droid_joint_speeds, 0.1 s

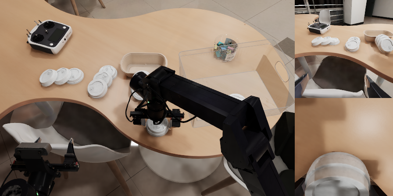R joints 42 135 116 -69 1 45, 352 2 12, 0 -1 -100, -8 -100 1, 82. L joints -5 2 0 -5 -4 3, 246 294 124, 98 -1 -17, -2 -100 -5, 88. Camera 2 2 699, 56 4 -83, 1 -100 -5

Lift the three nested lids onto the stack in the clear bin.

[0.01, -0.04, 0.14, -0.19, 0.01, 0.00, 0.25, 0.00, 0.00, 0.00, 0.00, 0.00, 0.00, 0.00]
